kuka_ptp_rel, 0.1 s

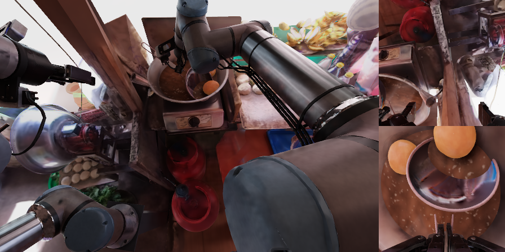R joints 111 -68 80 -122 -83 -59, 618 115 260, 26 25 -93, -96 17 -23, 5. L joints 71 -127 112 -103 -82 -16, 373 355 427, 50 -3 -87, 1 100 -3, 88. Camera 85 -12 759, 46 10 -88, 11 -99 -5

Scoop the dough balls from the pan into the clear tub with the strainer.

R: PTP_REL {A1 0.80, A2 1.64, A3 -2.60, A4 2.93, A5 -1.91, A6 0.34}
R: GRIP(0.0)
